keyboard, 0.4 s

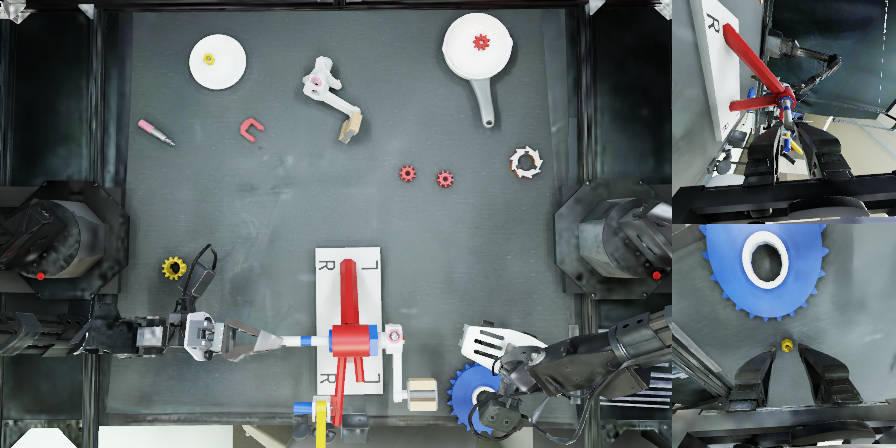R 257 812 -145, 0 100 0, -95 0 32, 32. L -95 688 -131, 100 0 2, -1 -96 27, 14. Camera 832, -1 100 6, 100 1 0

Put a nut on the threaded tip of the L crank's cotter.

R> d1 f4 L> x5
